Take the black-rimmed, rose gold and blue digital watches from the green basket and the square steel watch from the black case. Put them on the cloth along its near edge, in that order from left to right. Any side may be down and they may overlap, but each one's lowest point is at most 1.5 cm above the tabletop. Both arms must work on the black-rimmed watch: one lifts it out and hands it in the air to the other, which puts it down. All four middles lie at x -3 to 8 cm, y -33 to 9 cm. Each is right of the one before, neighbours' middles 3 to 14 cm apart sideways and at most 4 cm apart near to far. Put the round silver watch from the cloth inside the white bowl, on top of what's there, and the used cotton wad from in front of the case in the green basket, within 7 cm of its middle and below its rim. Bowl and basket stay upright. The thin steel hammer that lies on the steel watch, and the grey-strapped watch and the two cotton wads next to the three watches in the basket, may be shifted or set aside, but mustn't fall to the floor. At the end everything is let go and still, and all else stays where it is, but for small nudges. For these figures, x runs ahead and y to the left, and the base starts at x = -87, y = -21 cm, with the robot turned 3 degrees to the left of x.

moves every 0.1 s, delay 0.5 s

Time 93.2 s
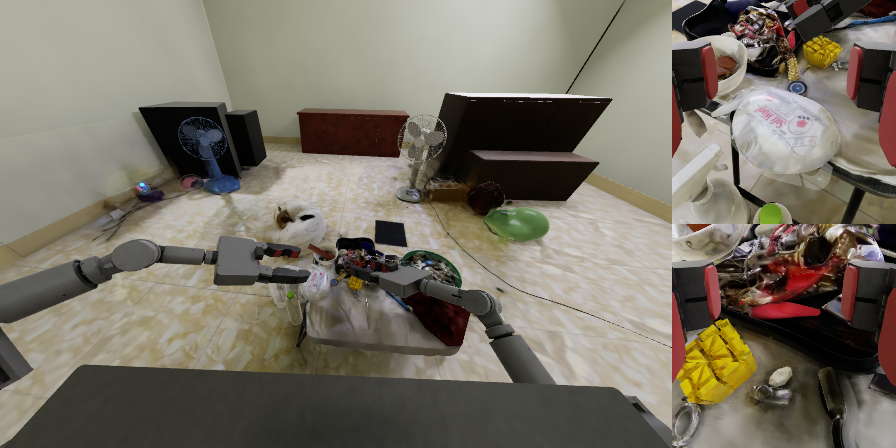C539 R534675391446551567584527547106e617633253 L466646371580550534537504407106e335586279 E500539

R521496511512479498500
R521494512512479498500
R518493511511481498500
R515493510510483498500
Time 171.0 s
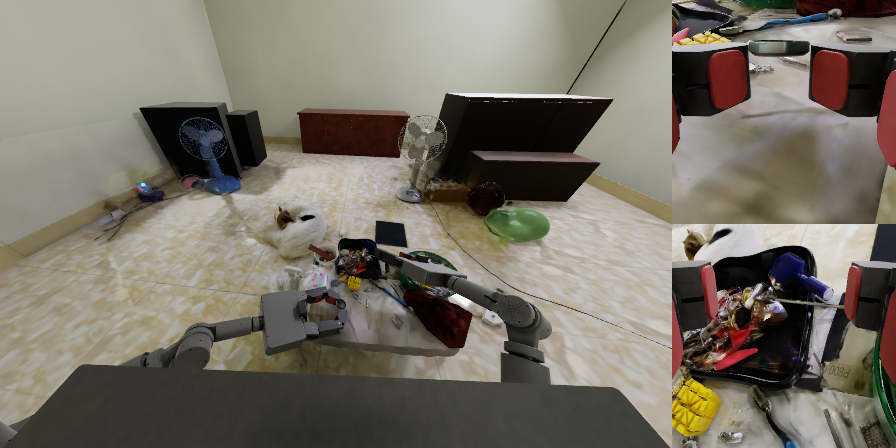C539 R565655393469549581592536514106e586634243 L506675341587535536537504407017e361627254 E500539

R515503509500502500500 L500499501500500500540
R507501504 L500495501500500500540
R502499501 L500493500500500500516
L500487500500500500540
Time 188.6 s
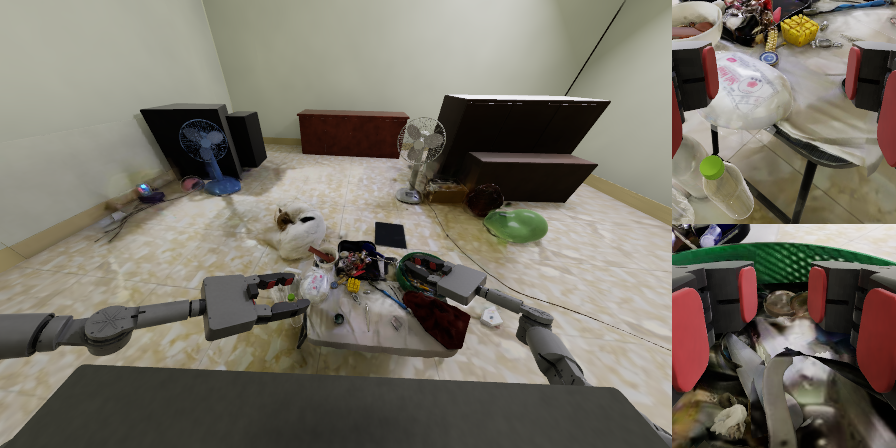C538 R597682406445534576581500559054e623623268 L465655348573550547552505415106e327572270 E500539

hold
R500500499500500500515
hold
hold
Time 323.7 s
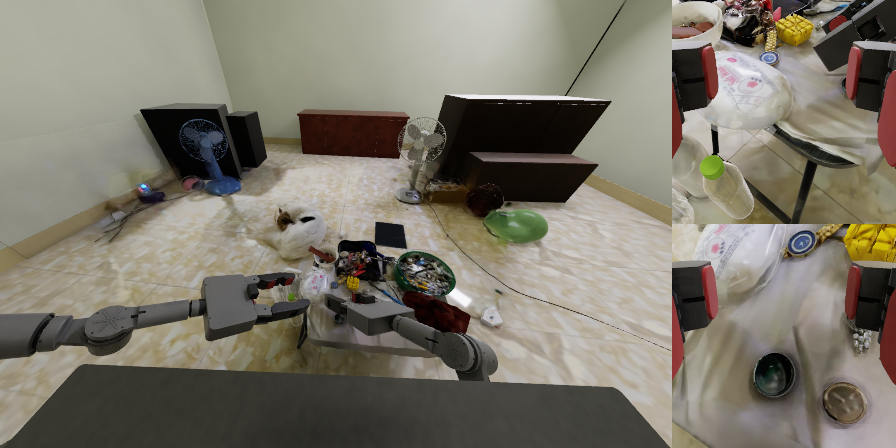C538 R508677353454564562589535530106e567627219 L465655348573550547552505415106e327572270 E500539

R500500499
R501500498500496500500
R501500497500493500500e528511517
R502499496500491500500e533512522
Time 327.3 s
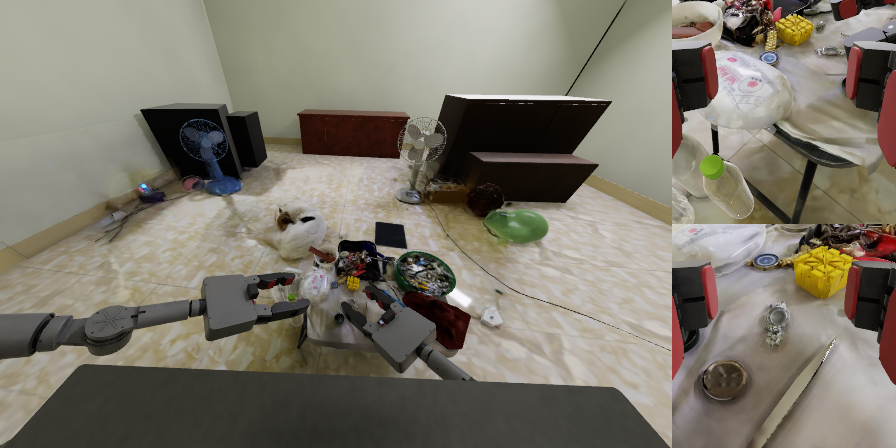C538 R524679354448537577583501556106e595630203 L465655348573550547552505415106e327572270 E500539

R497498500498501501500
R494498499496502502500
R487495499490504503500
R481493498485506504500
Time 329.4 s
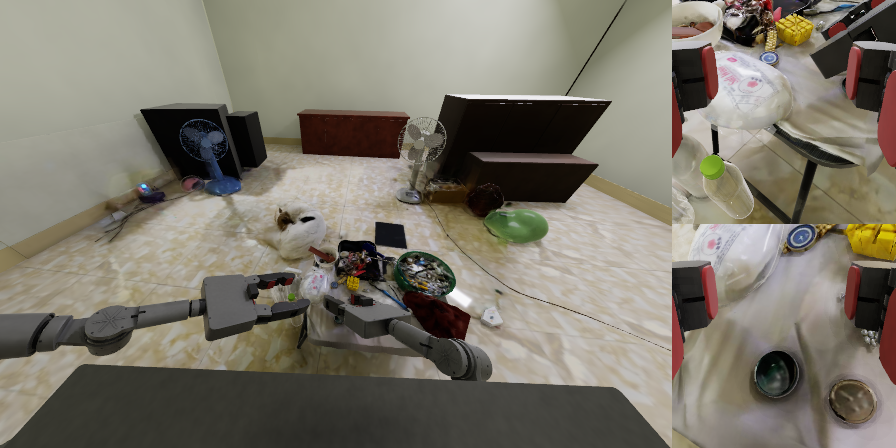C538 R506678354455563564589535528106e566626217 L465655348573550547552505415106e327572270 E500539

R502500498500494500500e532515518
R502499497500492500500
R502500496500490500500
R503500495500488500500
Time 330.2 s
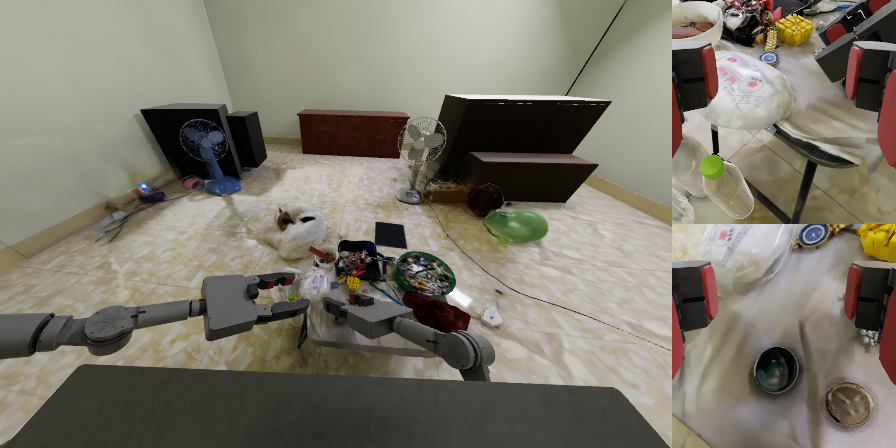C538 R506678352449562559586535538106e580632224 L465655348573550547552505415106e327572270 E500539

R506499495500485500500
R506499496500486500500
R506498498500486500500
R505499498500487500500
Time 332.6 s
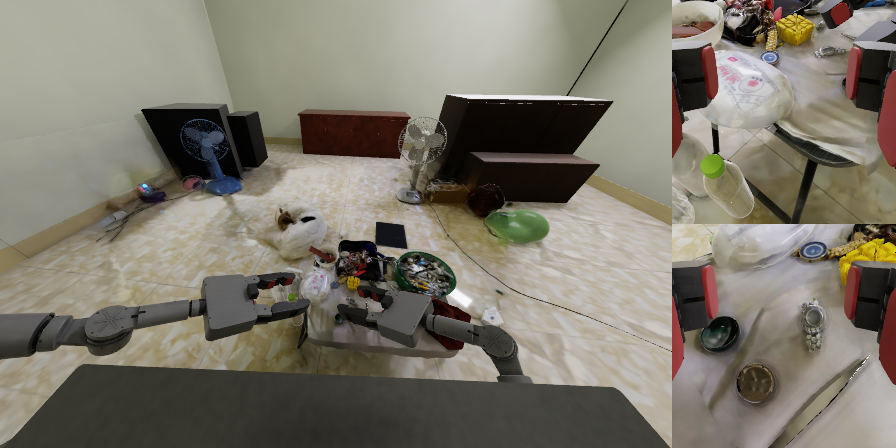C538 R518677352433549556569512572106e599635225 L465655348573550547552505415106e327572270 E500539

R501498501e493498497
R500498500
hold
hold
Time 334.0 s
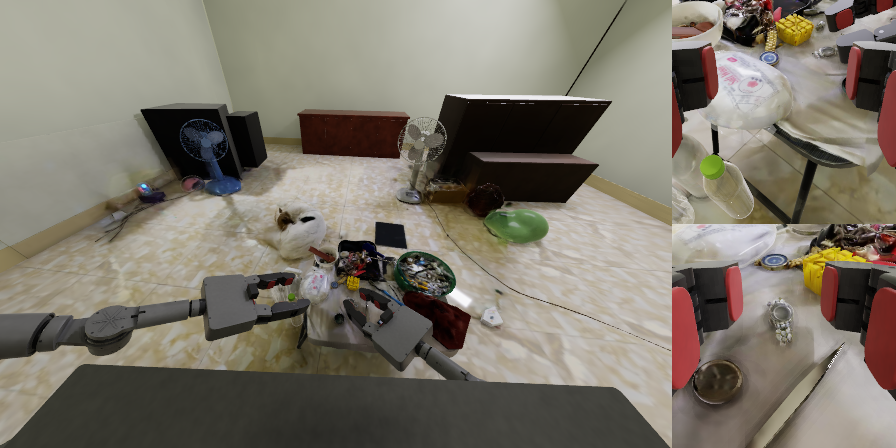C538 R521682356442535574579501562060e592631207 L465655348573550547552505415106e327572270 E500539

hold
R501500500500500500506
R500499500500500500509
hold
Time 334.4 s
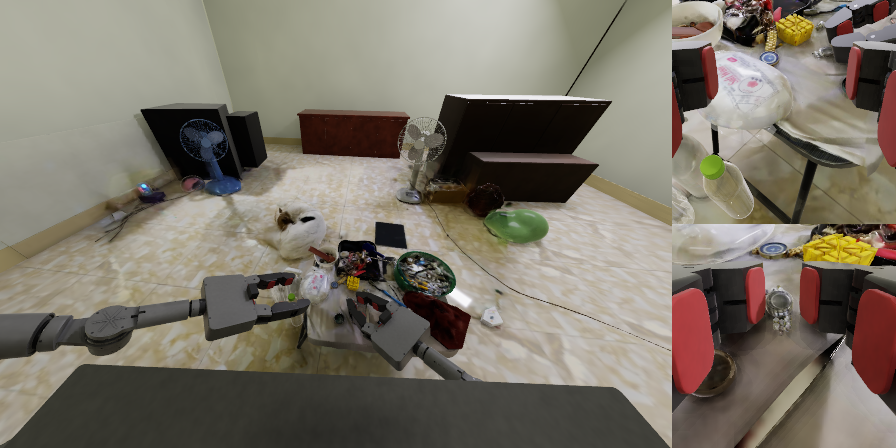C538 R521686357442535573578501562050e592632209 L465655348573550547552505415106e327572270 E500539

R500500500500500500511
hold
hold
R500499500500500500516
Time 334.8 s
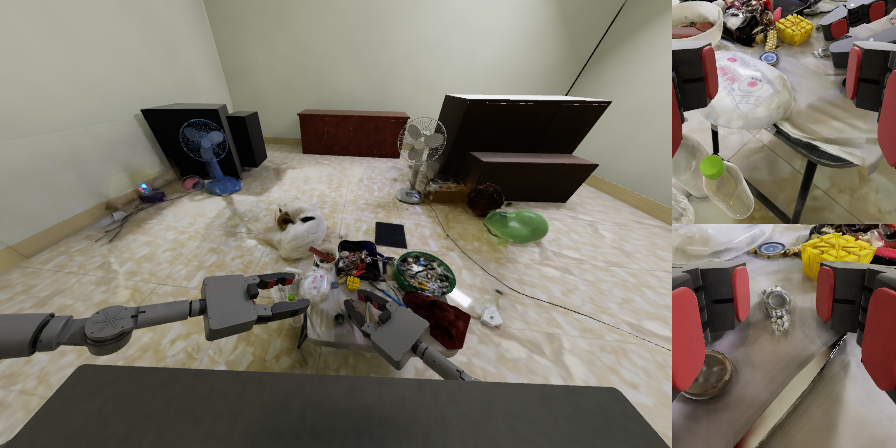C538 R521686357442535574579501562054e591632209 L465655348573550547552505415106e327572270 E500539

hold
R500500500500500500507
R500500500500500500506
hold
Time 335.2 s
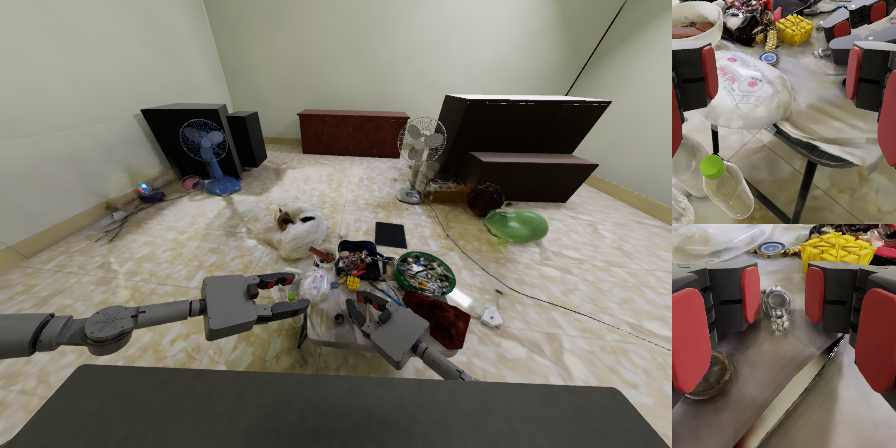C538 R521686357442535574579501562054e591632209 L465655348573550547552505415106e327572270 E500539

R500499500500500500512
hold
hold
R500500500500500500515
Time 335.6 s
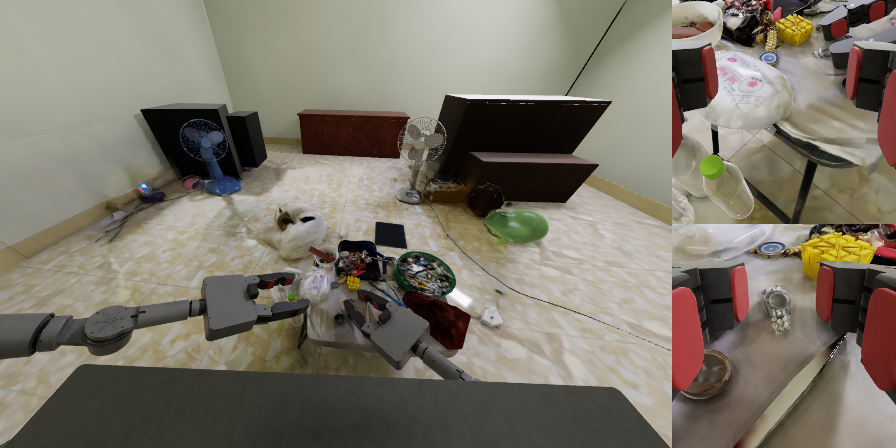C538 R521686357442535574579501562053e591632209 L465655348573550547552505415106e327572270 E500539

hold
R500499500500500500505
R500500500500500500509
hold
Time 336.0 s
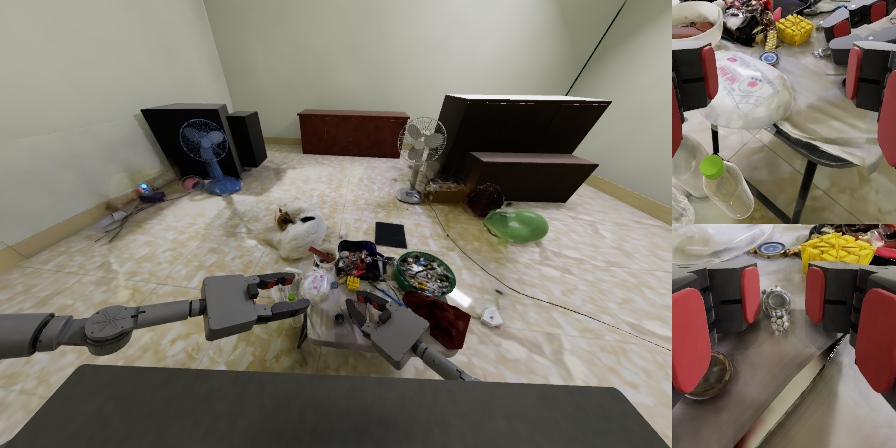C538 R521686357442535574579501562055e591632209 L465655348573550547552505415106e327572270 E500539

R500499500500500500511
hold
hold
R500500500500500500515
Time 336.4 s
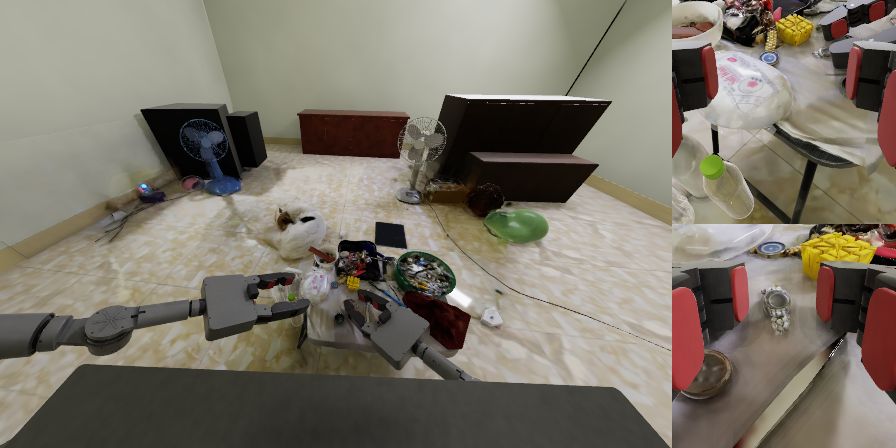C538 R521686357442535574579501562054e591632209 L465655348573550547552505415106e327572270 E500539

hold
R500499500500500500509
hold
hold
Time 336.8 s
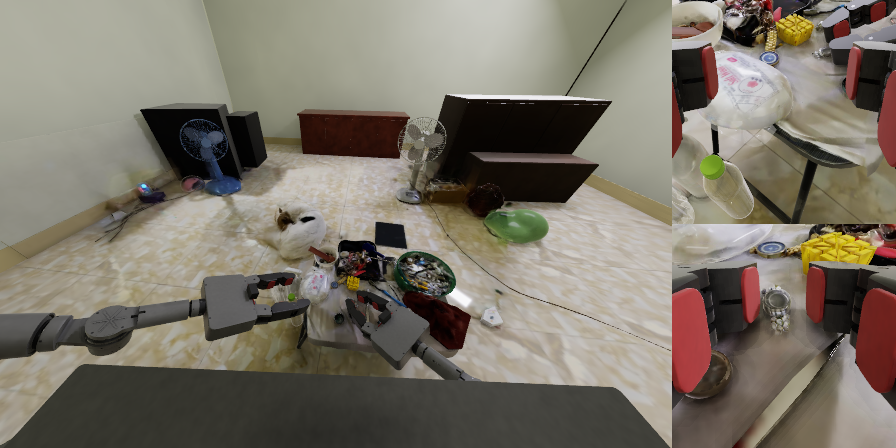C538 R521686357442535574579501562055e591632209 L465655348573550547552505415106e327572270 E500539

R500500500500500500511
hold
hold
R500500500500500500516
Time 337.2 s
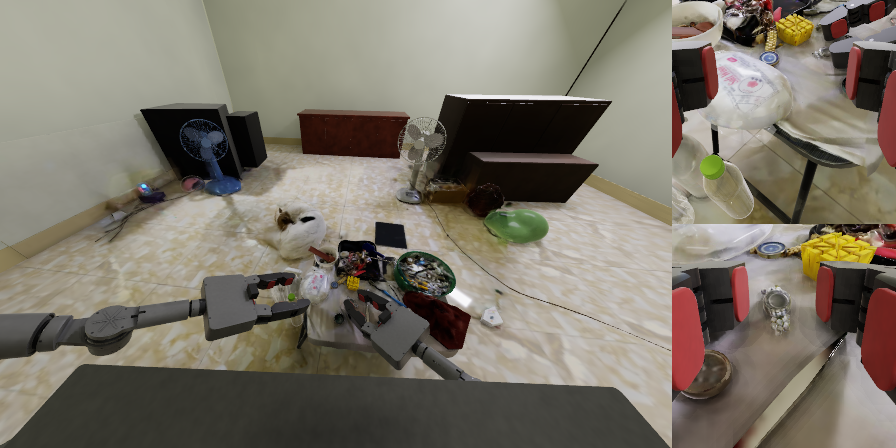C538 R521686357442535574579501562052e591632209 L465655348573550547552505415106e327572270 E500539

hold
R500499500500500500505
R500500500500500500514
hold
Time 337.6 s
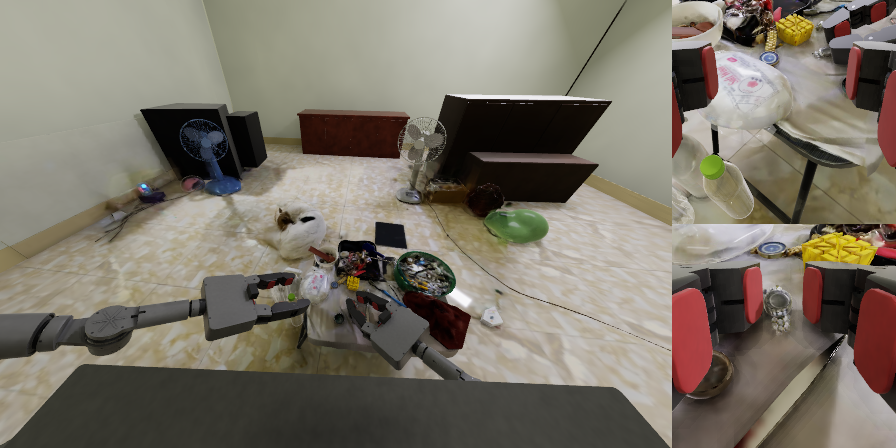C538 R521686357442535573578501562053e591632209 L465655348573550547552505415106e327572270 E500539

R500499500500500500507
hold
hold
R500500500500500500516
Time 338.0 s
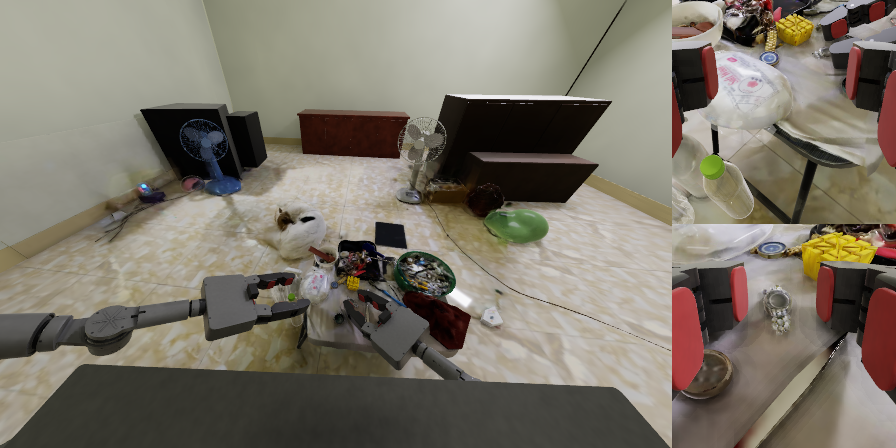C538 R521686357442535573578501562057e591632209 L465655348573550547552505415106e327572270 E500539

hold
hold
R500500500500500500512
hold
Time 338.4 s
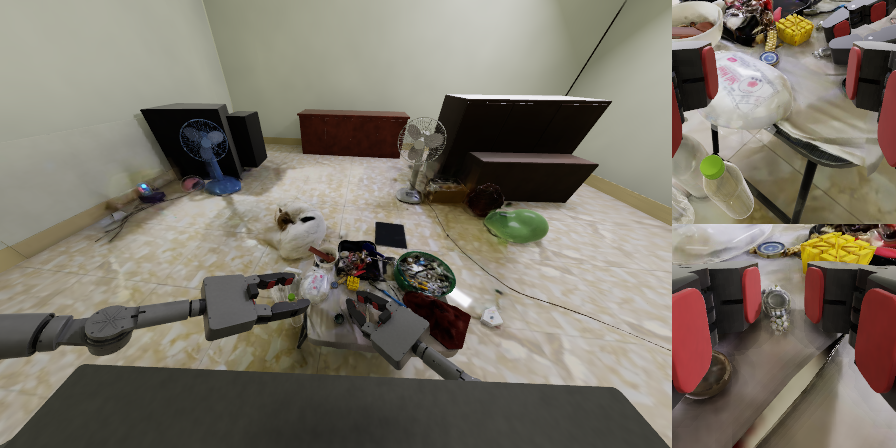C538 R521686357442535574579501562054e591632209 L465655348573550547552505415106e327572270 E500539

R500500500500500500506
R499499500500500500507
hold
R500500500500500500512
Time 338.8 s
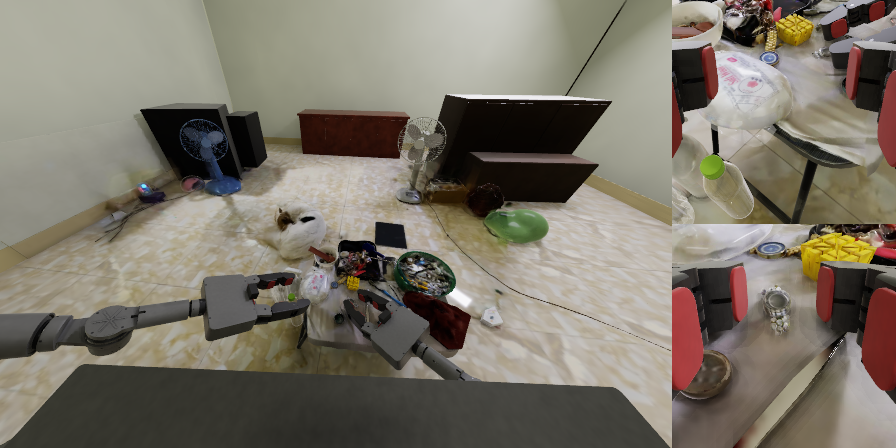C538 R521686357442535574579501562058e591632209 L465655348573550547552505415106e327572270 E500539

hold
hold
R500499500500500500512
hold
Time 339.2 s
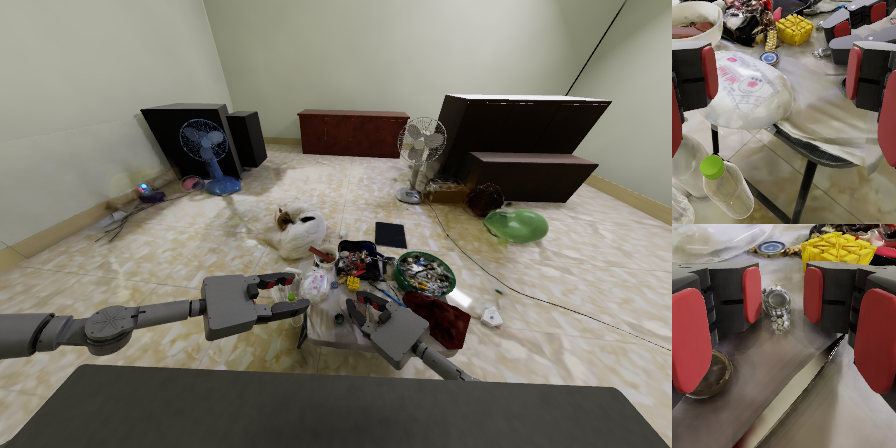C538 R521686357442535574579501562053e591632209 L465655348573550547552505415106e327572270 E500539

R500500500500500500512
hold
hold
R500499500500500500516
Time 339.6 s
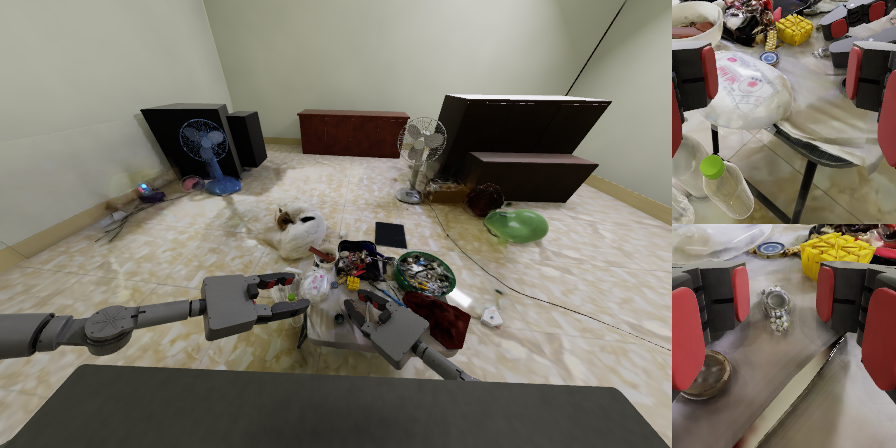C538 R521686357442535574579501562053e591632209 L465655348573550547552505415106e327572270 E500539

hold
R500499500500500500506
R500500500500500500505
hold
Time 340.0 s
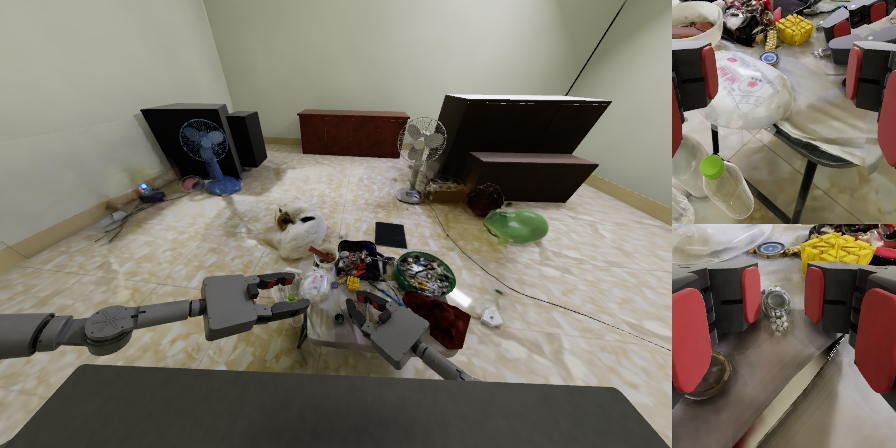C538 R521686357442535574579501562054e591632209 L465655348573550547552505415106e327572270 E500539

R500499500500500500512
hold
hold
R500500500500500500515
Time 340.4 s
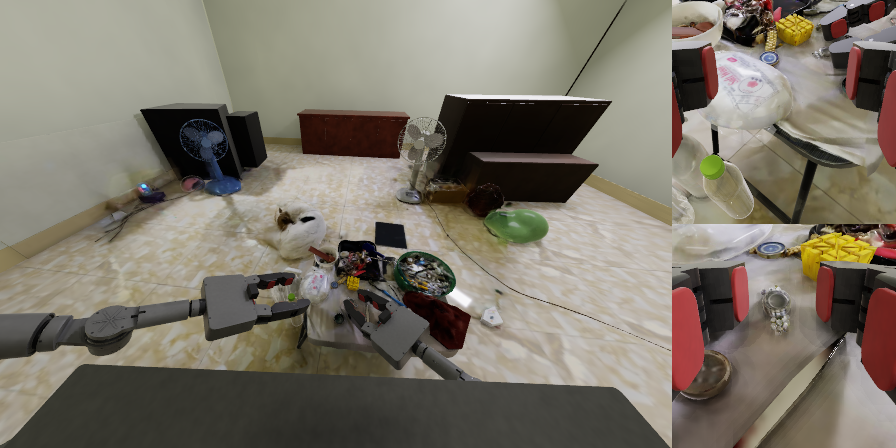C538 R521686357442535574579501562053e591632209 L465655348573550547552505415106e327572270 E500539

hold
R500499500500500500506
R500499500500500500508
hold
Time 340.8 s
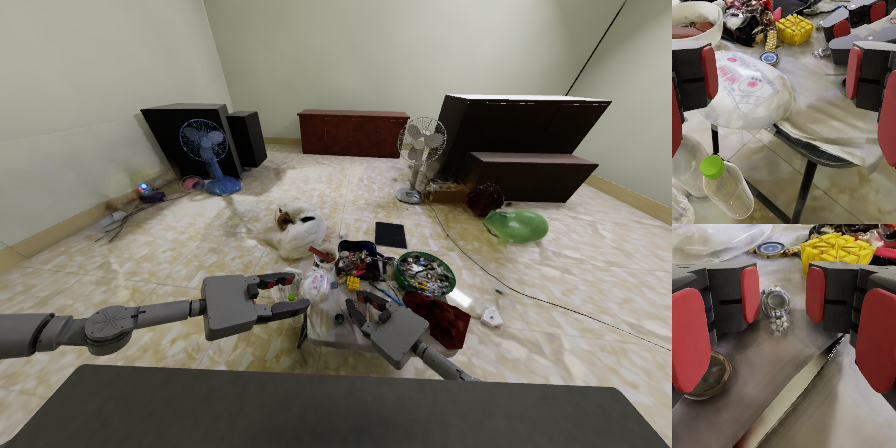C538 R521686357442535574579501562055e591632209 L465655348573550547552505415106e327572270 E500539

R500500500500500500512
hold
hold
R500499500500500500513
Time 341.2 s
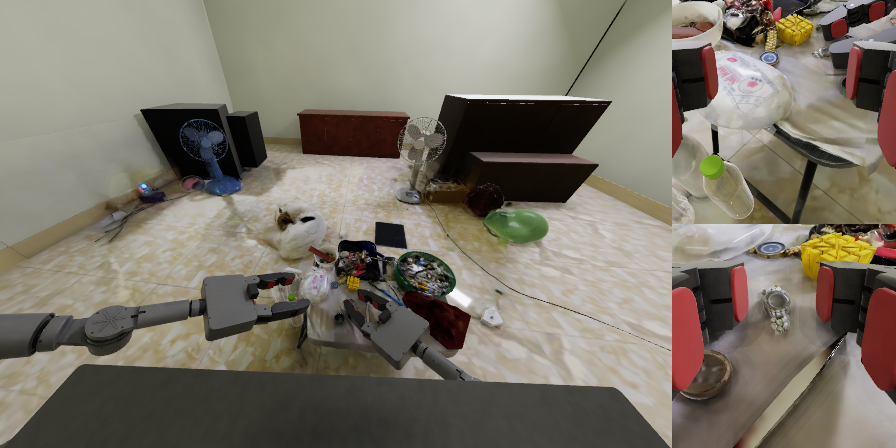C538 R521686357442535574579501562054e591632209 L465655348573550547552505415106e327572270 E500539

hold
hold
R500500500500500500515
hold
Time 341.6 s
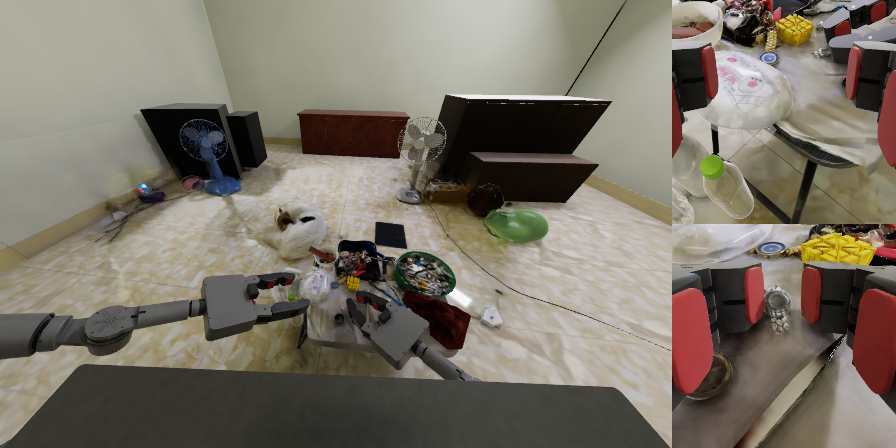C538 R521686357442535574579501562051e591632209 L465655348573550547552505415106e327572270 E500539

R498500500500500500496
R496500501500500500506
R496500501500500500489
R497501501500500500495
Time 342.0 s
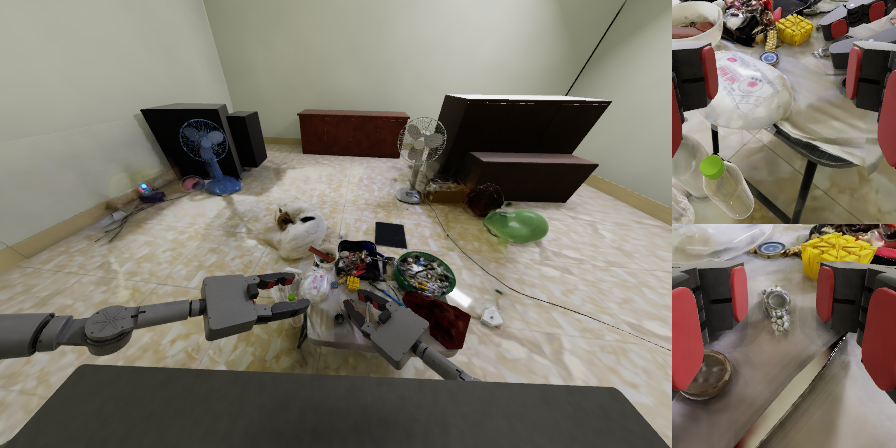C538 R521686357442535574579501562060e591632209 L465655348573550547552505415106e327572270 E500539

R497502500500500500513
R499501500500500500488
R500501500500500500493
R500501500500500500486
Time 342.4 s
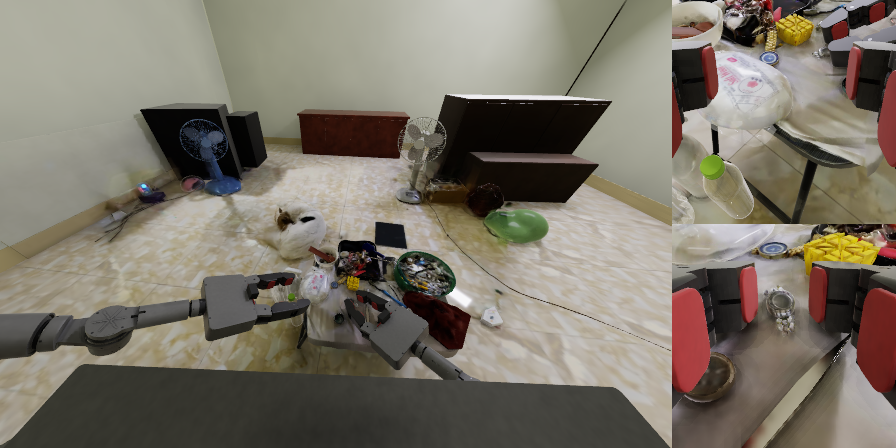C538 R520686357442535574579501562037e591632210 L465655348573550547552505415106e327572270 E500539

R500501500500500500487
R500501500500500500491
hold
hold
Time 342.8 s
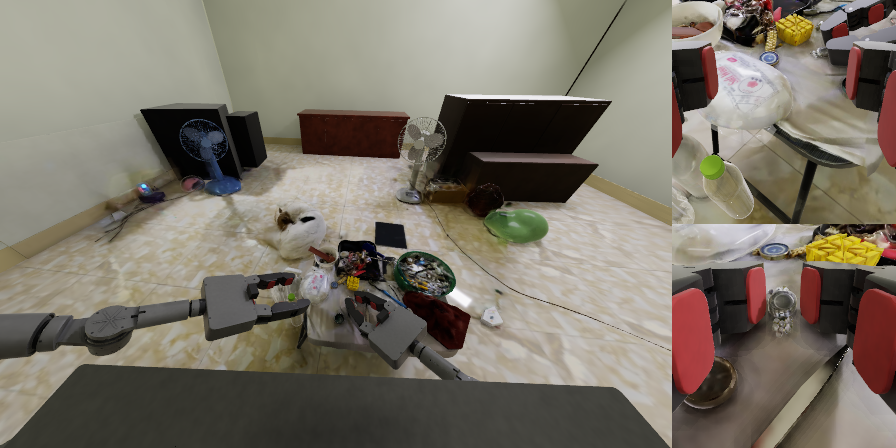C538 R519687358442535574579501562031e590632210 L465655348573550547552505415106e327572270 E500539

hold
hold
hold
hold
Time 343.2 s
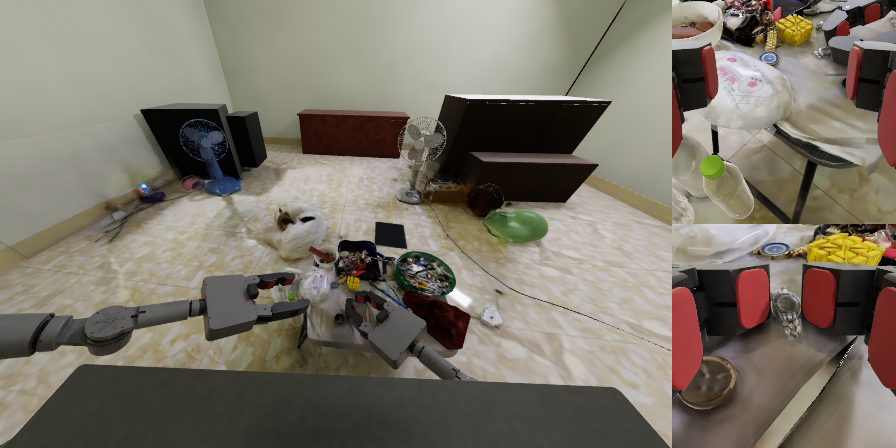C538 R519687358442534574578501562009e590632210 L465655348573550547552505415106e327572270 E500539

hold
hold
hold
hold
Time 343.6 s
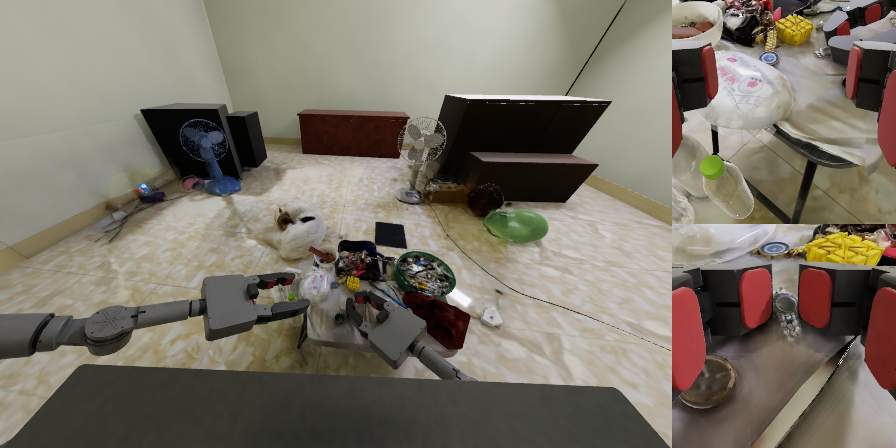C538 R519687358442534574579501562009e590632210 L465655348573550547552505415106e327572270 E500539

hold
hold
hold
hold
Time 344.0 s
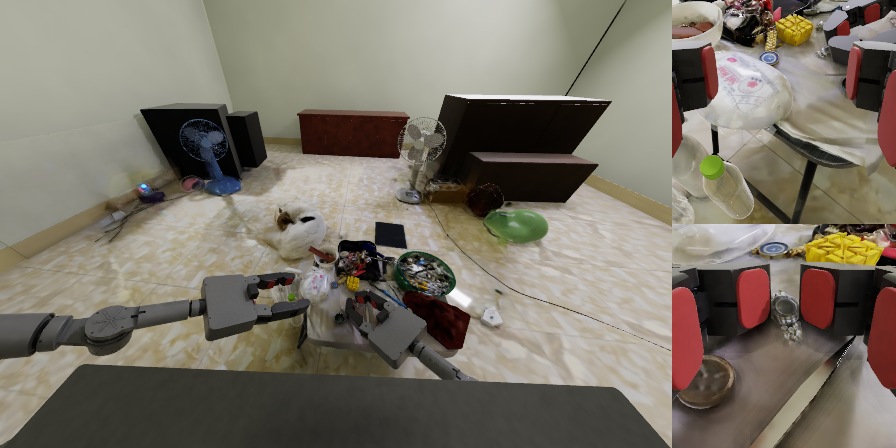C538 R519687358442534574579501562010e590632210 L465655348573550547552505415106e327572270 E500539

hold
hold
hold
hold
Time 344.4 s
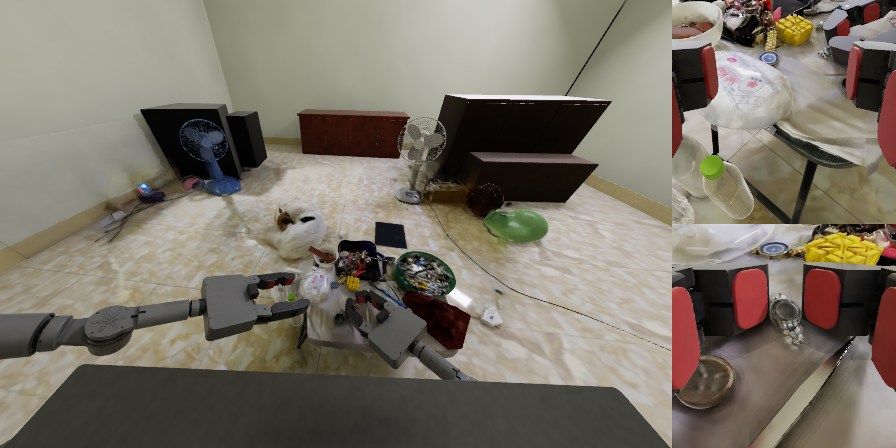C538 R519687358442534574579501562010e590632210 L465655348573550547552505415106e327572270 E500539

hold
hold
hold
hold
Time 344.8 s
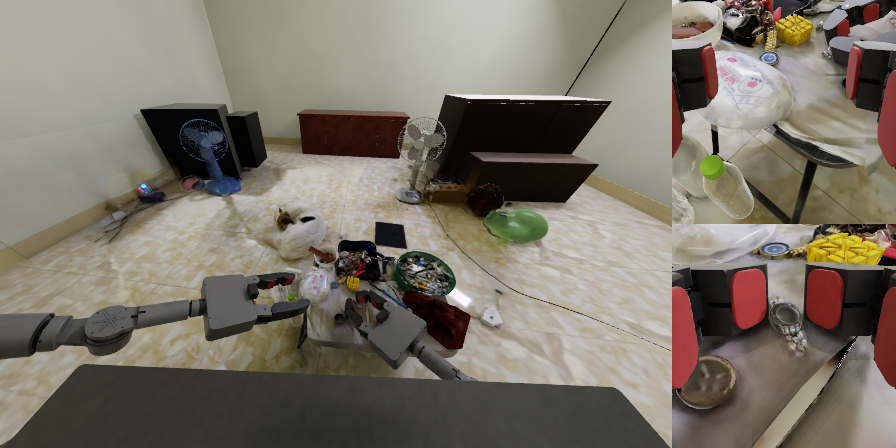C538 R519687358442534574578501562011e590632210 L465655348573550547552505415106e327572270 E500539

hold
R500500500500500500492
hold
hold
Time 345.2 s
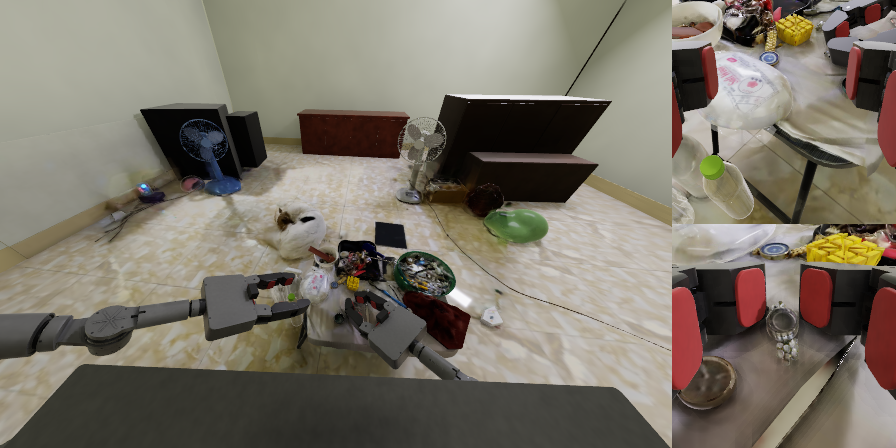C538 R519687358442534574578501562011e590632210 L465655348573550547552505415106e327572270 E500539

hold
hold
hold
hold
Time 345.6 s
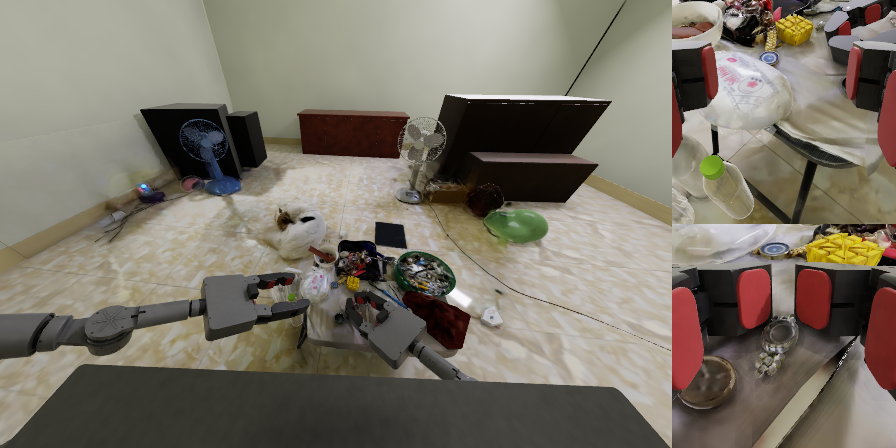C538 R519687358442534574578501562002e590632210 L465655348573550547552505415106e327572270 E500539

hold
hold
hold
hold
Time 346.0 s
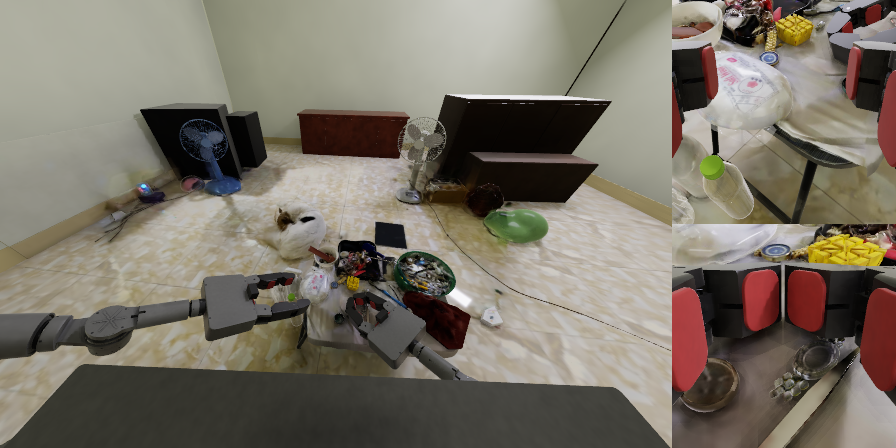C538 R518687358441534574578501562002e590632210 L465655348573550547552505415106e327572270 E500539

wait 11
R500493500500500500511
R500487500500500500511
R501485498498503501514
R501485497495506502514
R502486495490511503521
R502488493486515504527
R502489492484518504523
R504490492484518505533
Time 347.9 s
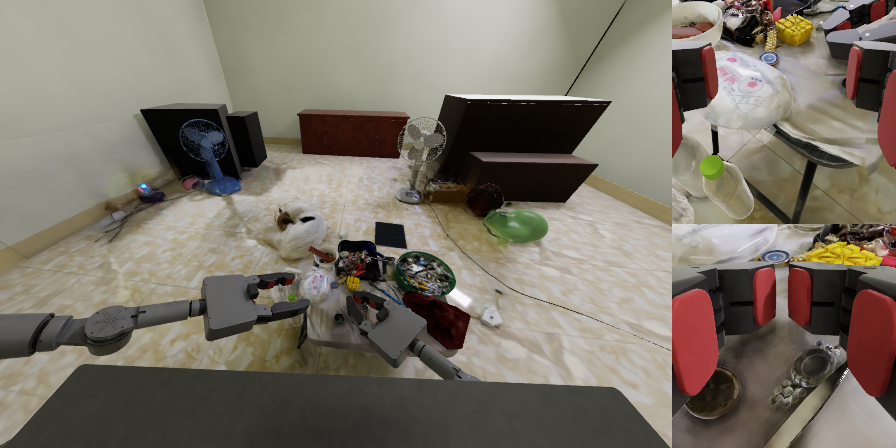C538 R519684358442535574579502561022e589631209 L465655348573550547552505415106e327572270 E500539

R503488491484518505523e455469491
R501487491483518506528e488493499
R505488493485517504519
R506488495487516503518
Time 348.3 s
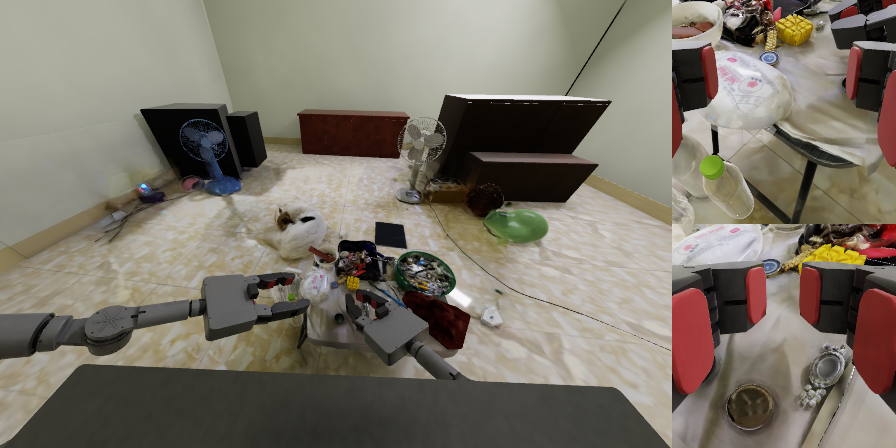C538 R519678356453543577588515545050e576625202 L465655348573550547552505415106e327572270 E500539

R505494497491511501509e504512517
R502497497495506501510e505511515
R503498499498502500500
hold
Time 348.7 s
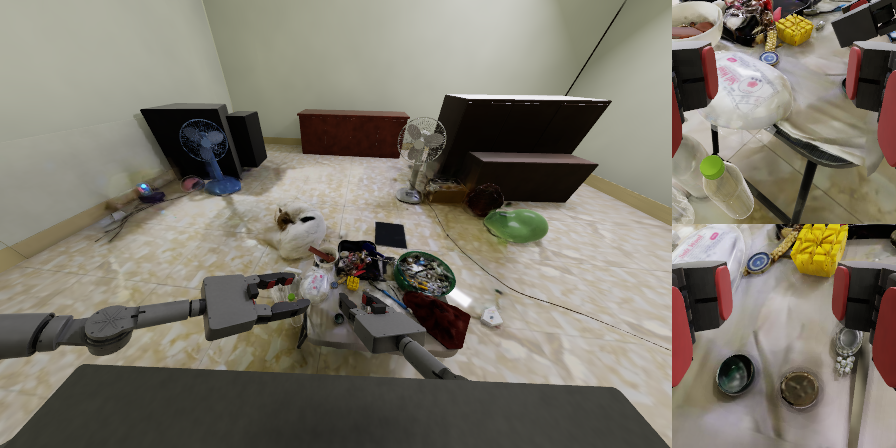C538 R519674352468558575594531516094e558615200 L465655348573550547552505415106e327572270 E500539

hold
hold
hold
hold
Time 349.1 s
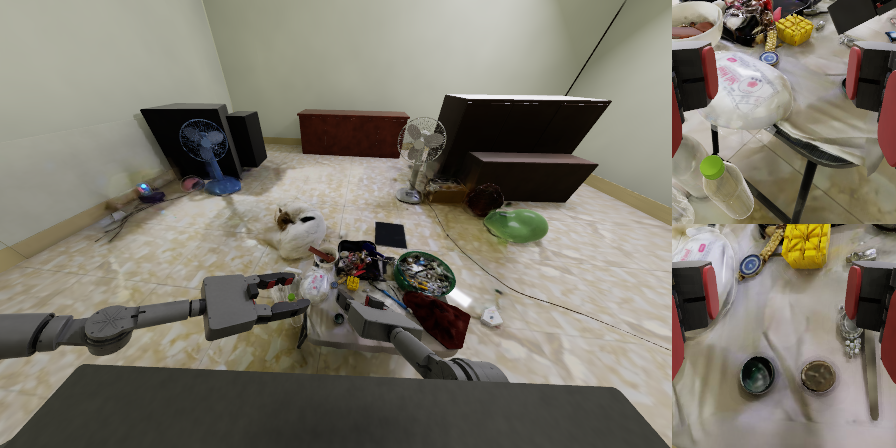C538 R519670350476565572594535500106e559618205 L465655348573550547552505415106e327572270 E500539

R497504502
R494508504
R493512505e513512509
R493515504e518515511
R497515503
R499512501
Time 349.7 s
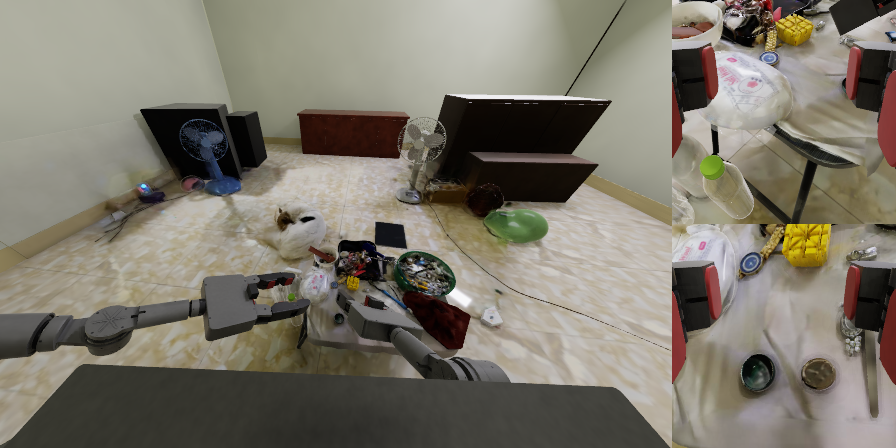C538 R519670350476565572594535500106e559619206 L465655348573550547552505415106e327572270 E500539

R500510501e517511507
R499509500e521513510
R500504501
hold
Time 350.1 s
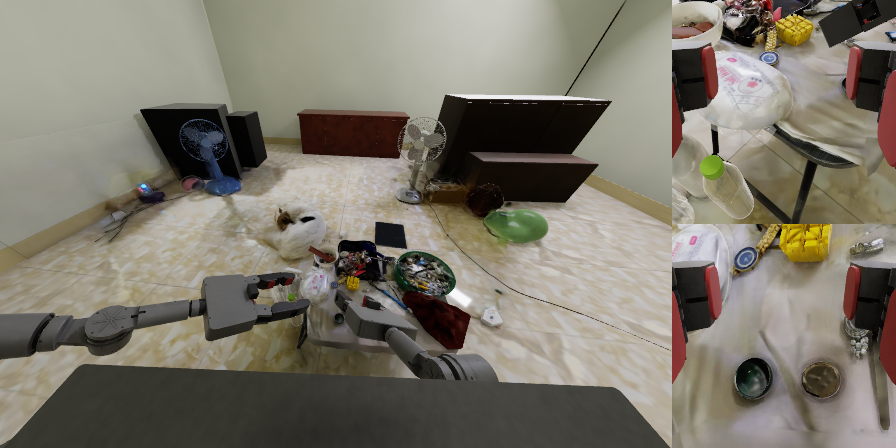C538 R518676352476566571594535499106e563623209 L465655348573550547552505415106e327572270 E500539

R499501499
R499500498500499500500
R498500498500496500500e522512513
R497501498499494501500e528515518
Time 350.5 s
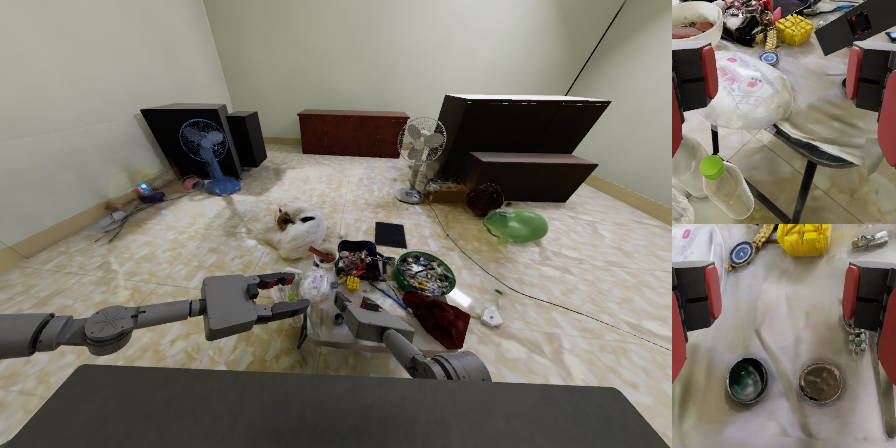C538 R517679353476565572594535500106e569626211 L465655348573550547552505415106e327572270 E500539

R497502497499491501500
R495501496500489500500
R496501495500487500500
R495501495499485500500
